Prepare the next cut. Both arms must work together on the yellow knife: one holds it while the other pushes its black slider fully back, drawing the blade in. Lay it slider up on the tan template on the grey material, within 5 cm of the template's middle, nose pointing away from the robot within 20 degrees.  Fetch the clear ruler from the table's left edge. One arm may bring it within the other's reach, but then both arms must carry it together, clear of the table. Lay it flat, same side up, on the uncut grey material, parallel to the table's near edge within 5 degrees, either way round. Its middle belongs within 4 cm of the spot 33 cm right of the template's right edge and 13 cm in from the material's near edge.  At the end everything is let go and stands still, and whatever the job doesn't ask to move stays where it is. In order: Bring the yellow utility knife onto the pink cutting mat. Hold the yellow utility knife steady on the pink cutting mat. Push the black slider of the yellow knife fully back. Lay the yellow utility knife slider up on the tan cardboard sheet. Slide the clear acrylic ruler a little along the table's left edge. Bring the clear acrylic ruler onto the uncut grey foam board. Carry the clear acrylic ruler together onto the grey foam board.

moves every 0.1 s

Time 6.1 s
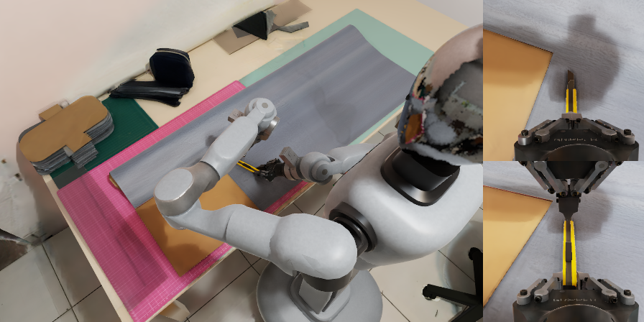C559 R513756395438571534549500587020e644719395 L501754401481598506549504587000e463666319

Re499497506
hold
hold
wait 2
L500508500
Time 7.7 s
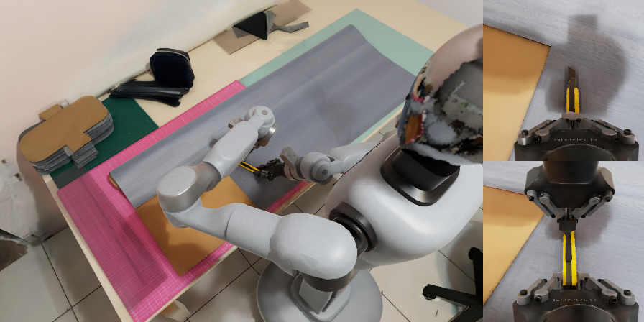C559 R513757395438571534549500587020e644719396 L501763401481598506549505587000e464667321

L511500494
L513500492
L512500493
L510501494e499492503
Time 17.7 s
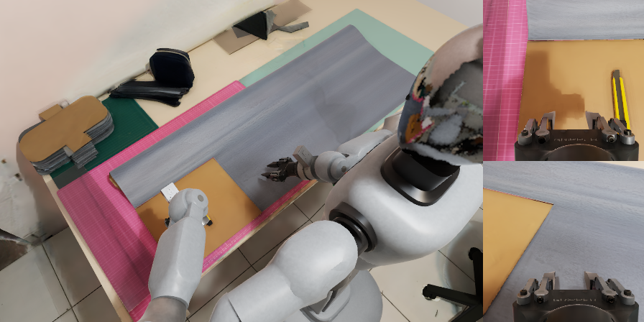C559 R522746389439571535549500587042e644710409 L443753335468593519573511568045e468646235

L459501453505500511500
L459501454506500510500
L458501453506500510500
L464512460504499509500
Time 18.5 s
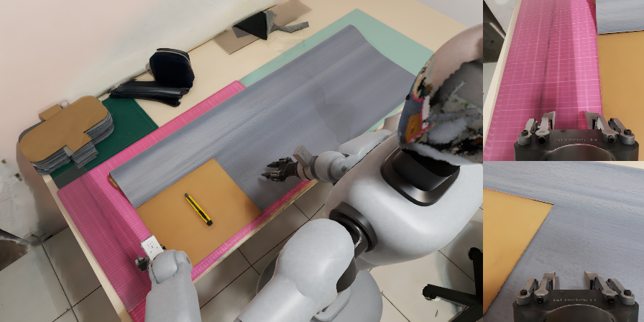C559 R522746389439571535549500587042e644710409 L420764312450582528570519569045e478638223

L501506499
hold
hold
hold
L500502502
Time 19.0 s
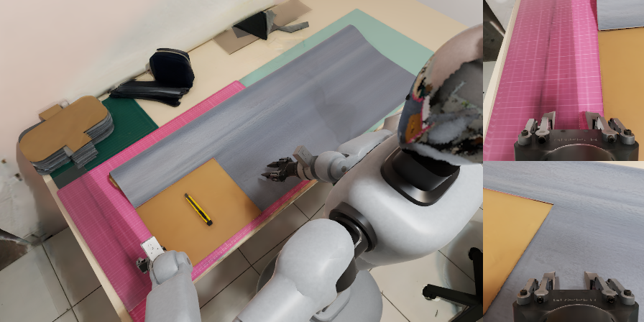C559 R522746389439571535549500587042e644710409 L420764311450582528570519569045e478639223

L500505502
L500504501
L500502499
hold
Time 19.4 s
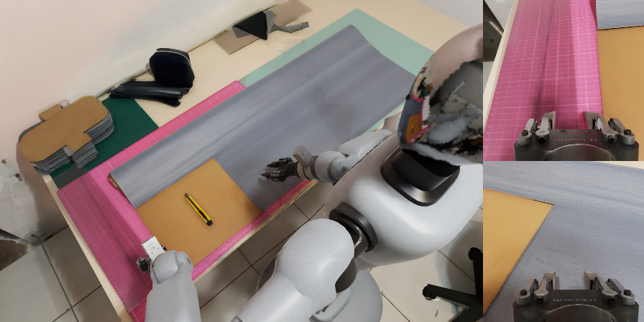C559 R522746389439571535549500587042e644710409 L420766312450582528570519569045e477639224

hold
hold
hold
L500501500
L500502500
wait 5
L501502500
L501502500
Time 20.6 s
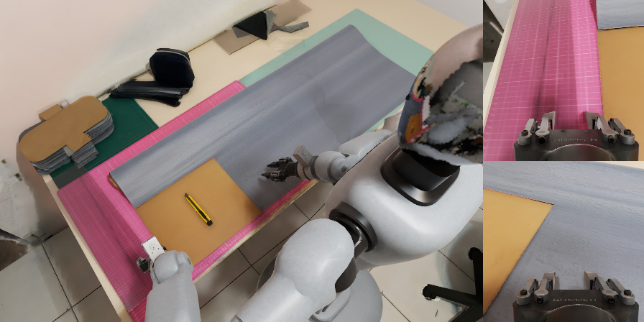C559 R522746389439571535549500587042e644710409 L419766312450582528570519569045e477639224

L501502499
L501502499
L501502499
L501502499
L501502499
L501502499
L501502499
L501502499
L501502499
L501502499
L501502499
L501502499
L494502493
L488501486
L482501480
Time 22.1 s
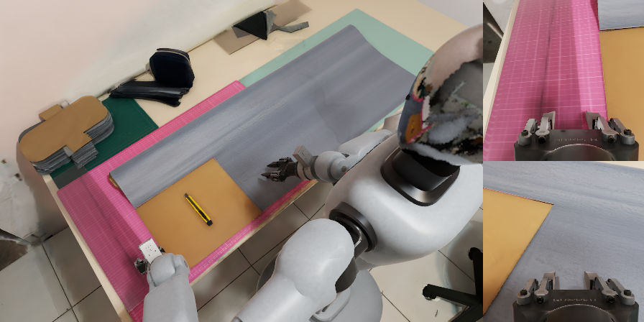C559 R522746389439571535549500587042e644710409 L417766311451582530571518569045e477639223

L479501477
L479501478
L479501477
L485501483
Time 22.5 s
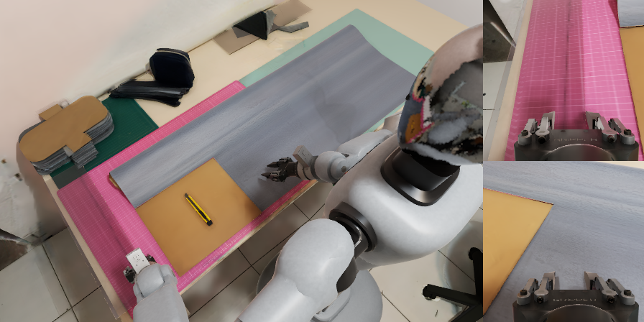C559 R522746389439571535549500587042e644710409 L410766304450582529570518569045e479638222

L487501485
L489501487
L487500485
L491500488
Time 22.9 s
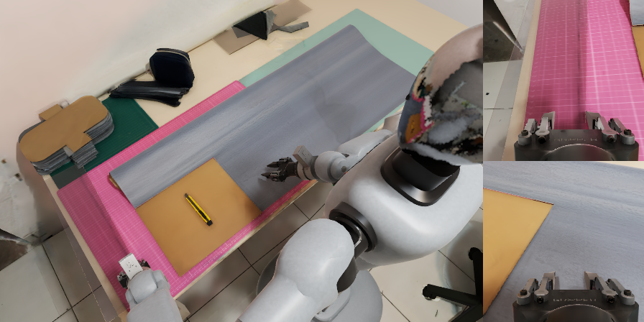C559 R522746389439571535549500587042e644710409 L407766301450582529570518569046e479638222

L492500490
L493500491
L492500490
L493500491
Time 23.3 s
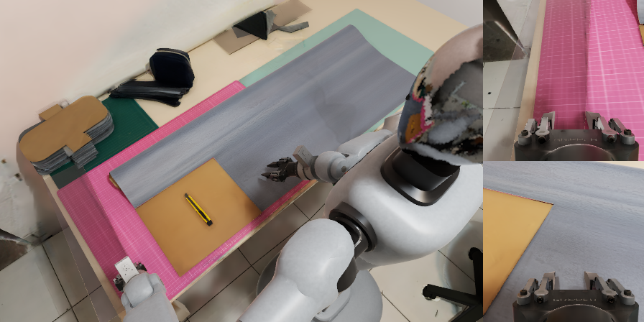C559 R522746389439571535549500587042e644710409 L404766299450582529570518569046e480637222

L494500492
L494500492
L495500493
L496500495
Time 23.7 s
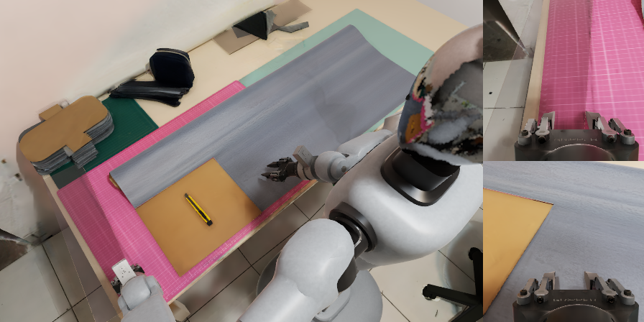C559 R522746389439571535549500587042e644710409 L403766297450582529570518569046e480637221

L498500496
L498500497
L498500497
L498500497
L499500497
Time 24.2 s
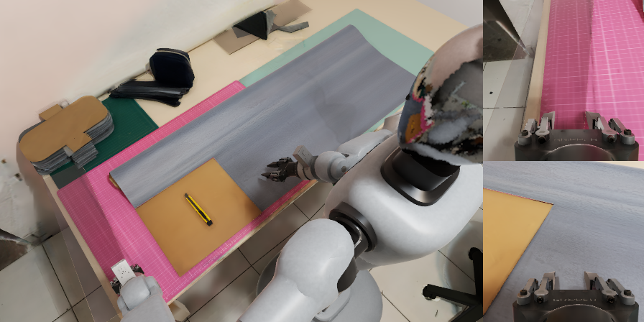C559 R522746389439571535549500587042e644710409 L403766297450582529570518569046e480637221

L499500498
L499500498
L499500498
L499500498
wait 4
L502488498504500497500
L505476498507499495500
L500460492508502500500
L501454493508508505500
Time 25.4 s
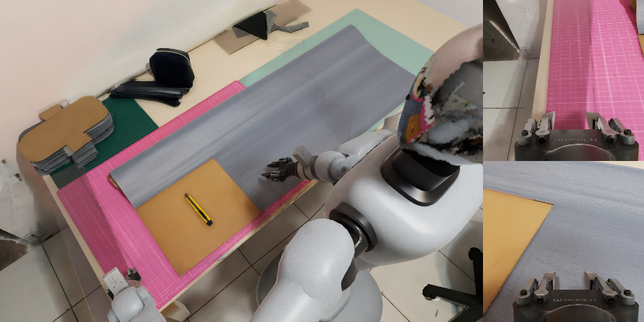C559 R522746389439571535549500587042e644710409 L404757293454581535572512568046e487632216

L497464481503512512500
L494474478498515518500
L497483475495515519500e512480497
L497484473495515519500e509480499
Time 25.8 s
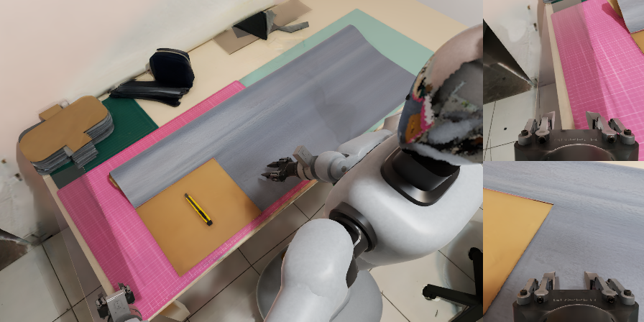C559 R522746389439571535549500587042e644710409 L401747283444571542579530554046e495625212

L496487475495515518500
L495490473494514518500
L496495475493514519500
L497499476492514519500
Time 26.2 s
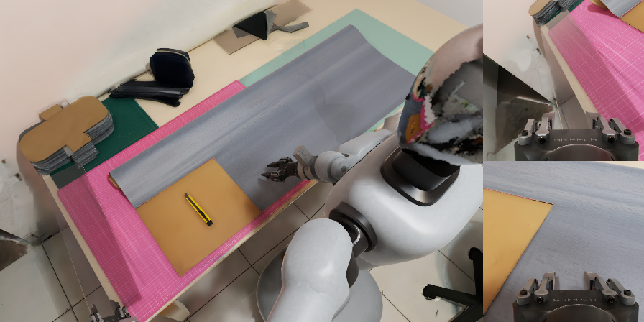C559 R522746389439571535549500587042e644710409 L398742273436559549576556532046e496621212

L499506479491514518500
L499509481490514517500
L501513482490514517500
L500514482489513518500
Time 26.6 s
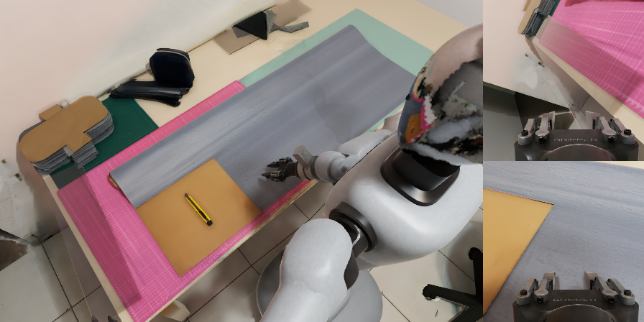C559 R522746389439571535549500587042e644710409 L397746263432548556560580504046e491625214

L501517483489513517500
L500515484489513517500
L500515484490512516500
L499513485491511515500e474519519
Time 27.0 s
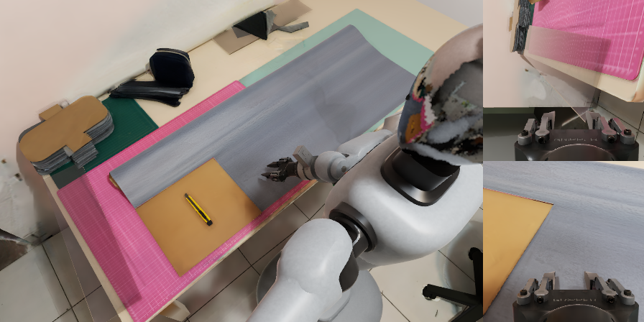C559 R522746389439571535549500587042e644710409 L397750257432540561538591482046e484631219

L499511489493509511500e479515517
L501509492494507508500
L500503496497503504500
hold
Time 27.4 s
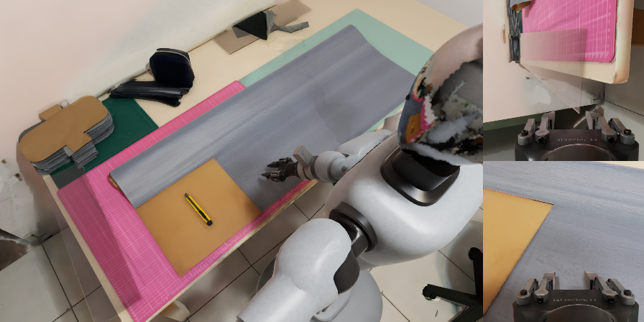C559 R522746389439571535549500587042e644710409 L397753254433538564527592473046e478635223

L499500503
L499499503
L499499503
L500499503
L500499503
L500500502
hold
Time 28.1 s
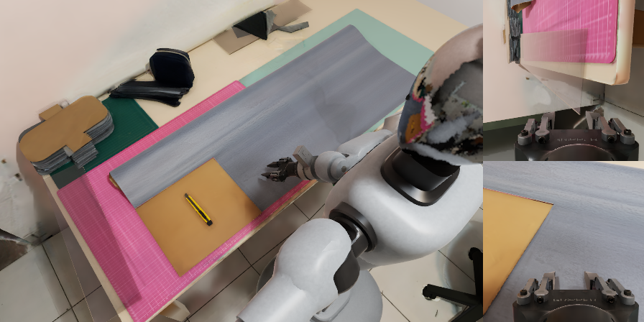C559 R522746389439571535549500587042e644710409 L397753255433538564527592473046e477637224

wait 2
L498504502504500504500
L497509503508500508500
L499519504510501510500
L497520501511501512500
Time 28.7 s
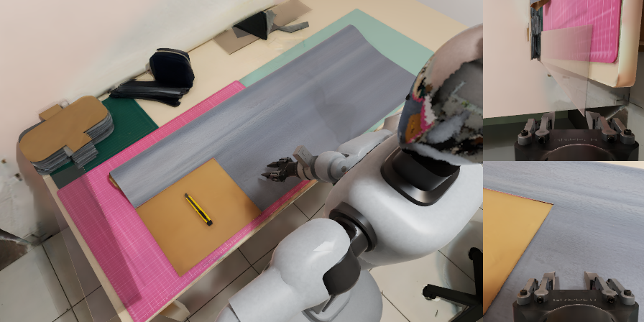C559 R522746389439571535549500587042e644710409 L395754256428522566517598486046e469649234

L496522505510502511500
L488516504512500513500e534566482
L481509509511499512491e531556486
L476505510508498510491e525547494
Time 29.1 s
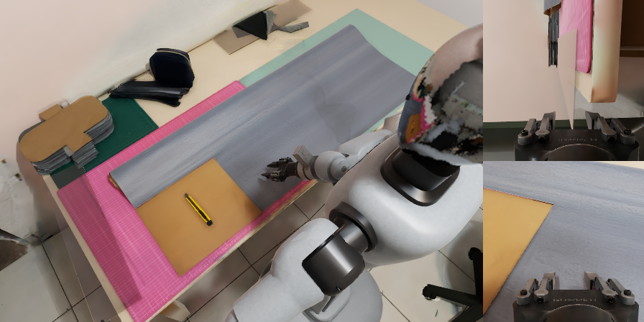C559 R522746389439571535549500587042e644710409 L392762264429502570504600501042e475674235

L476501508504498507486
L476496511503499506490
L488499508501500503464
L497501503500500501468
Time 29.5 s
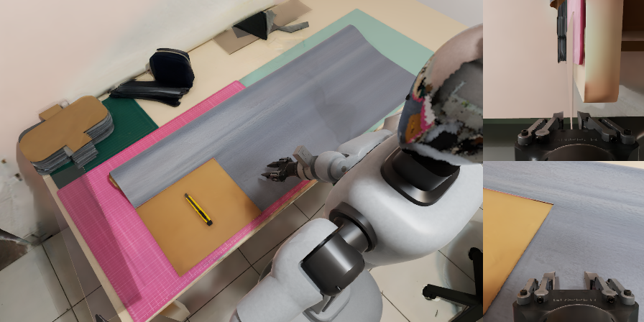C559 R522746389439571535549500587042e644710409 L386761267428495569498600505011e478682237

L499499498499500500479
hold
hold
hold
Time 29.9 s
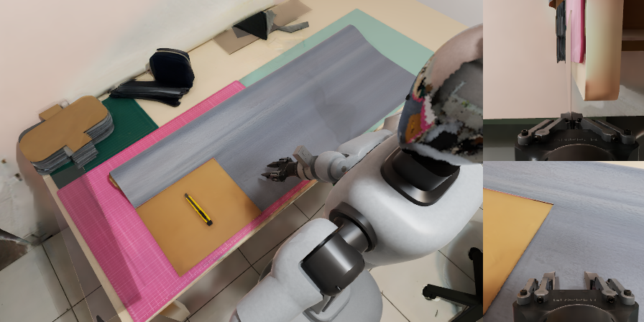C559 R522746389439571535549500587042e645710410 L386761267428496569498600505002e478682236

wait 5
R498497504503496501500 L505499494
R495495507507492502500 L510499487
R493492512512487503500 L514500483
R491491513515483503500 L515500483
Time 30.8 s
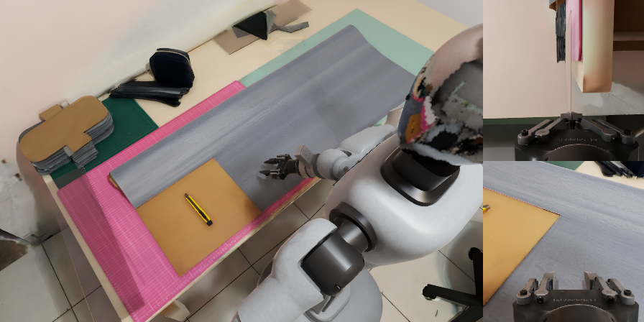C559 R519743391431564533536491593042e647704415 L390761262428496570498600504002e480681234

R491491517517482503500e506464531 L514494485
R491491517518482504500e505462531 L513489486
R491490518518482504506 L507477493502499501498
R491492518518482503506 L504468499
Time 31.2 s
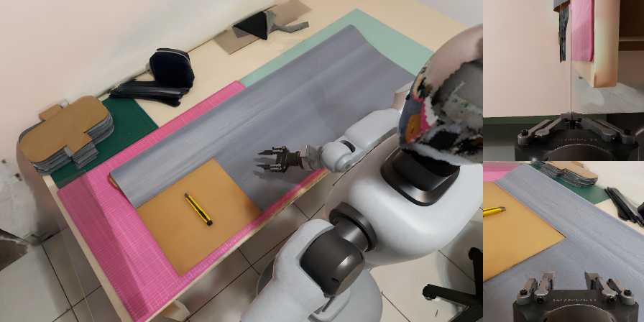C559 R515739396419552527512469594045e650691425 L395755257428495569497600504002e482674226

R490491520518482503506 L502462503502500501498
R491492519518482503500 L504464504502500501498
R490492519518483505500 L509466509503502501498
R489494518518483505500 L514467514503504500498
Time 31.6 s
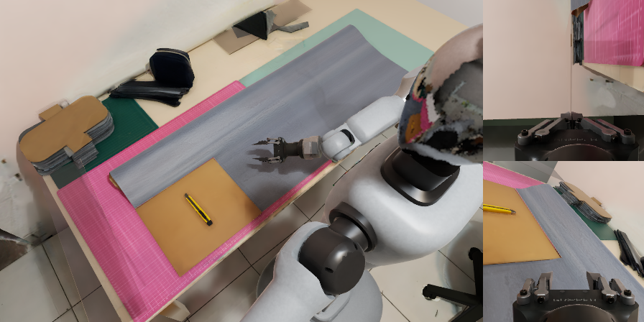C559 R512735400410541517493448585048e653680430 L396742258429493570496600505002e482661222

R488498517519484506500 L521476523502508500498
R486498516519485507500 L527487531501512500498
R486502513519486508500 L530495532501512500498
R484502512519486509500 L528498530501512500498
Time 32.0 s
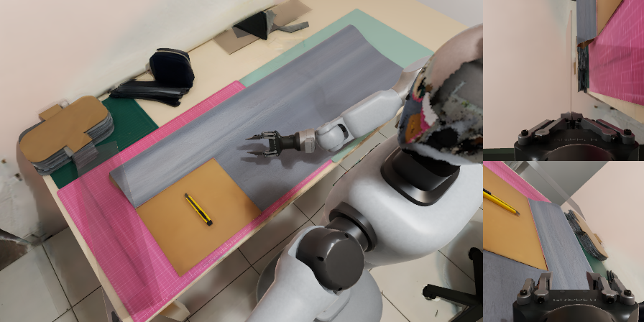C559 R507733404404527505482426565048e652675433 L407736269440493580496600506002e483654219

R483505511518485509500 L529499531501512499498
R483504512518486510500e486508501 L528498530501512499498
R483504513519486510500e484510500 L529498532501513500498e506500495
R483504512518486510500 L528497532501513500498e507501495
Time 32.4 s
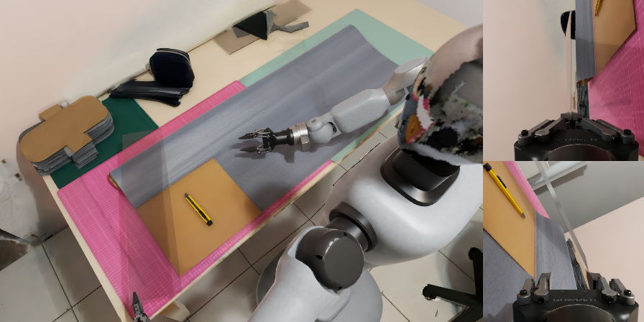C559 R501735406402512485484408535048e644678434 L421736284459494591499600506002e485654218

R482503513518487510500 L527497530501512500498
R481502513519487510500 L528498531501512500498
R482503511518487509500 L525498529501511500498e506503495
R483503512516488509500 L522498525500509500498e510504492
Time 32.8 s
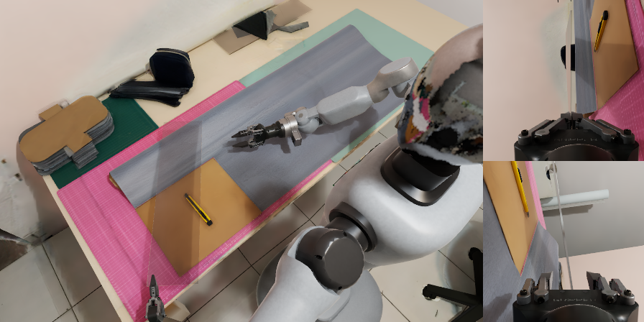C559 R495736410405503468494401509048e634680436 L432737296475494597500600506002e485654217

R487503510512491507500 L514496517501506500498
R490504509509494504500 L511497514501505499498
R495502505505497502500e493505498 L505498507e507505495
R497501503e499504498 L502499503e508505495
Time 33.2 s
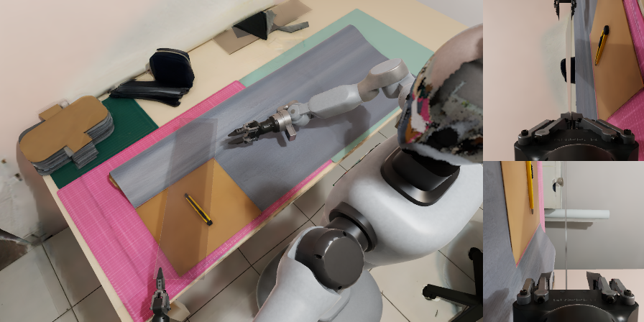C559 R492737412408501460500400498048e627681436 L436736300481494598501600506002e487655215

L498497500
L499498501
L499498502
L500499501
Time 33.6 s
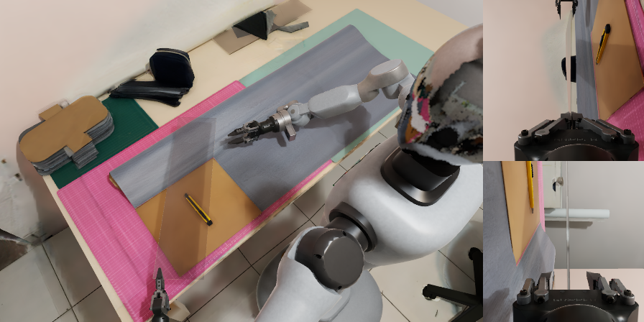C559 R492737413408501461500400498048e627682435 L436736300481494598501600506002e488655215

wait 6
R489500496
R477500492
R466499487500499500493
R463499486500500500493
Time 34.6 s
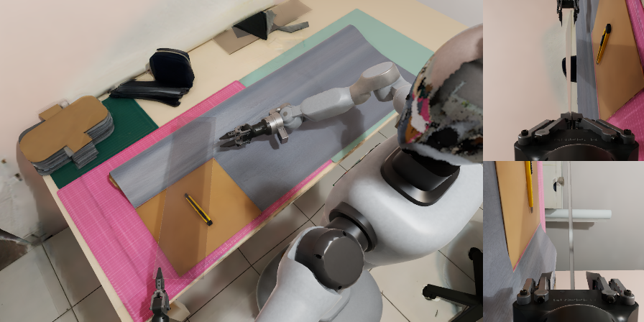C559 R483738409408502460499400498045e620684434 L436736300481494598501600507002e488655215

R468498489500500500490
R475498491500500500493
R487499497501500500460e492507495
R495499500501500500462e499505497
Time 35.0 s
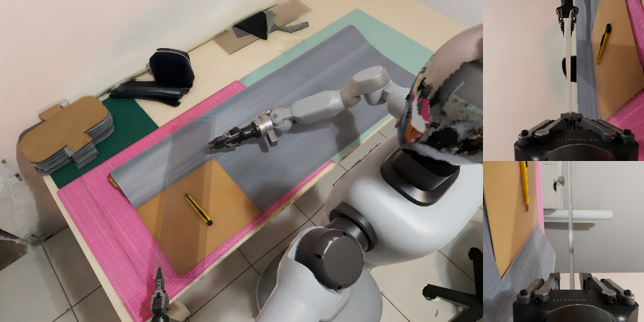C559 R475737405409502459499400497027e613686433 L436736300481494598501600507002e488655215

R500500502500501500474
R500501502500501500494
R500501502
R500500502
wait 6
R517501506500503500499 L505499508500503500498
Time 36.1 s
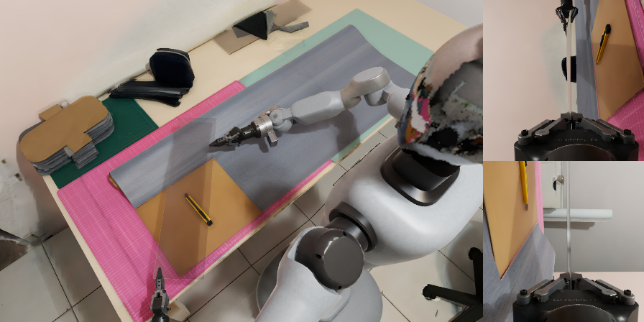C559 R475737405408502461499400497002e616686432 L436736301481494598501600507002e488656215

R534501511499506499499 L510499517500506500498
R555502516498510498499 L517499528499510499498e500504500
R565502517499512498499 L520500533498512498498e500505501
R570501516498512499499e573491492 L520498537498512499498
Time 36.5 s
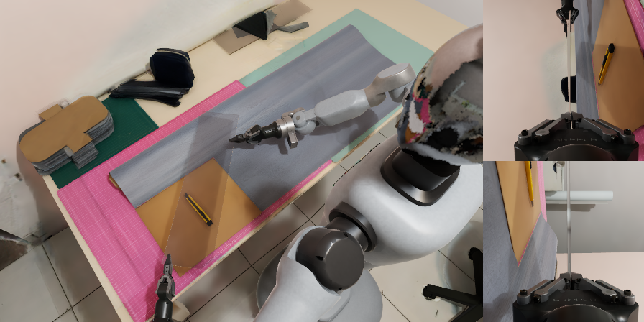C559 R493738411404503472497400499002e634684434 L443735311493495600503600505003e488657215

R570500516498512499499e570489487 L520498538499512499498
R570501515498513498499 L522499540499513499498
R569500514499513498499 L522500541498512498498
R568500514498512498499 L522499543498512499498
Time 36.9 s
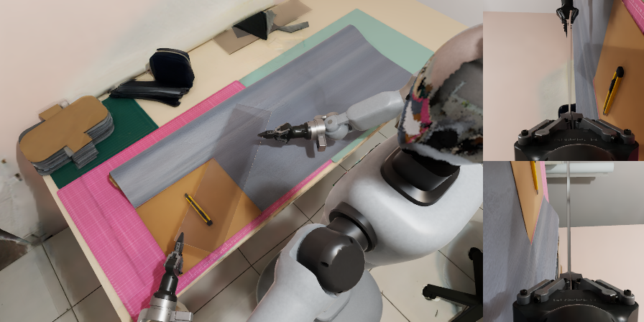C559 R523737417400504492496400502002e662676428 L453734330513497599506600502003e484661219

R568501513498512498499 L524500543499513499498
R567501512498513498499e545474478 L525500544499513499498
R566501511498513498499e541473478 L525500546498512499498e492522516
R565500511498513498499 L526500548498512499498e490523520
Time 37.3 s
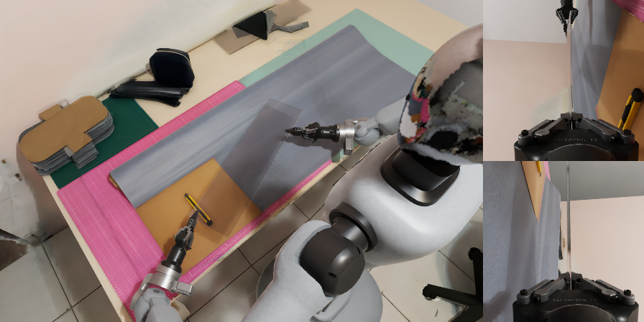C559 R549737422401506510494400505002e679665420 L464734349531498595508600499002e482670225

R565500510498513498499 L527500548499512499498
R564501509498512498499 L528501549499512499498
R563501508498512498499 L529502550498513499498e466502542
R562501507498512498499 L529502550498513499498e463497549
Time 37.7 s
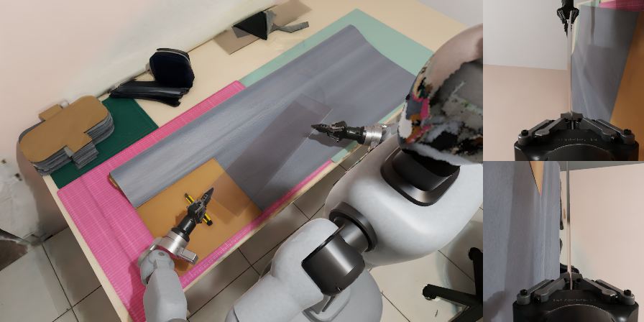C559 R573736426404508528493400507002e687652415 L477734370548498588510599496003e474676238

R561502506498512498499 L531504550498513499498
R557506509496511497499 L532508548496511498498
R553510511495509497499 L532510544494509498498
R544516516492504497499 L532515536492505498498
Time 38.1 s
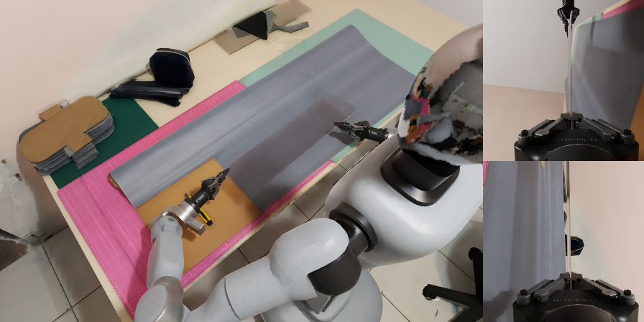C559 R595738431410513541492401514002e690644412 L491736390560501580512599489003e464676257

R538521520490502496499 L531519531491503497498
R530521522491500496499 L528519524491501497498
R526520522492500496499 L525517521491500497498
R516516515495499498499 L516514512494500499498
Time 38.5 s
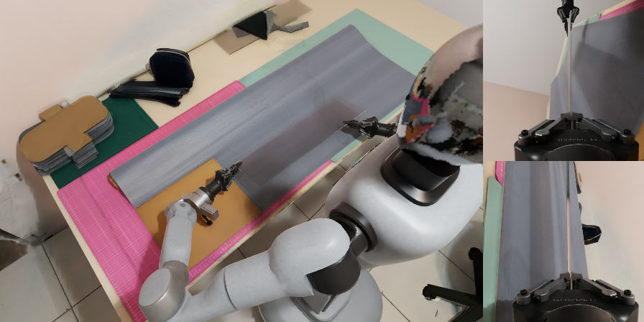C559 R606745439411523539487404526002e691642411 L502744399561508579517596478003e463679265

R508512508498500499499 L508512506497500500498e496497512
R502508502 L501508500e495494508
R500504499 L499505499
R500501499 L499503499
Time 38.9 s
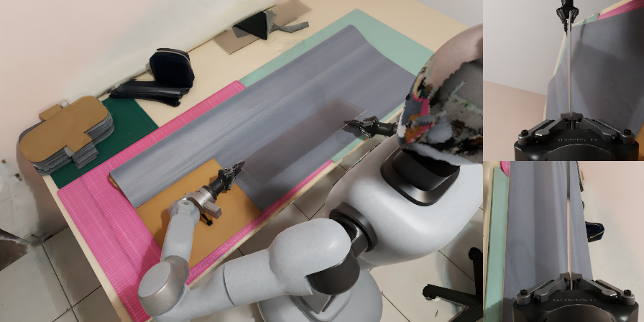C559 R607747441411524539486405527002e691643412 L503745400561509579517596476003e462679268

L499503499
L499503499
L499503499
L499502499
L499502499
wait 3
R500500500500500500514 L499501500500500500514
R500500500500500500513 L499501500500500500512
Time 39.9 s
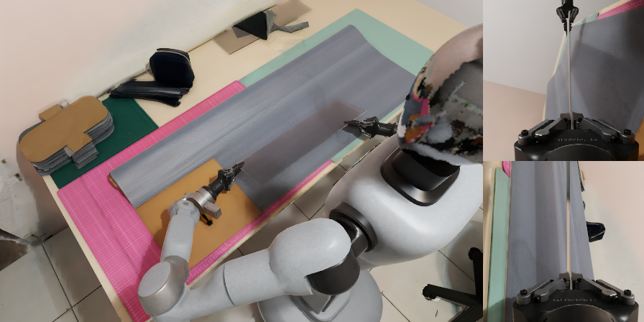C559 R608748441411524539486405528008e691643412 L503746400561509579517596476007e462679268

R499500500500499500511 L500501499500500500509
L503500499
L503500499
L503500500
L502500500
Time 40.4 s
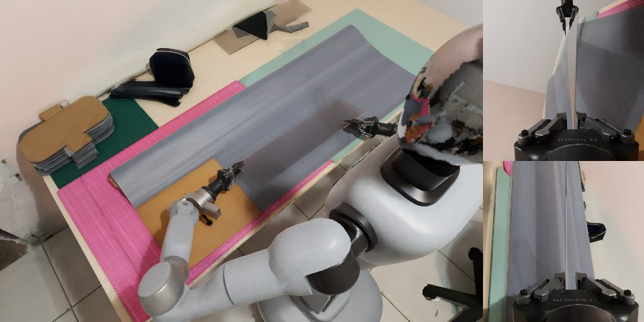C559 R608748441411525538486405528014e691642412 L502746400560509579517596476013e462678268

R499501499500499497500 L502502500498501504500
R499503499500499493500 L502505501496502508500
R498504500500498490509 L500504502495502512511
R497504500500498488509 L500507502494503514511
